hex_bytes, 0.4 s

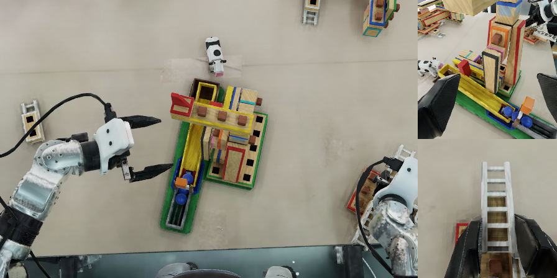R 364 881 202, 38 67 64, 86 -1 -50, 31. L -80 735 226, 91 31 27, 28 0 -96, 78. Camera 928, 0 95 31, 100 0 0

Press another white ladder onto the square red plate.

7D780581F801800800FFF8008008008008008000CD
